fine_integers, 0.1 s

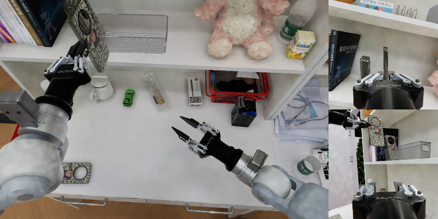R 474 -36 288, 51 86 5, 86 -51 -6, 43. L 547 197 521, 100 -4 -7, -2 -98 20, 10. Camera 170 -18 922, 48 4 -88, 8 -100 0
47372,-3601,28771,-15546,-8300,-15824,4325,54701,19718,52132,21807,1789,20199,1033

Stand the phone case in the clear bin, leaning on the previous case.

47498,-4016,28140,-14665,-8433,-16573,4174,57087,20930,54342,21792,1991,21395,0
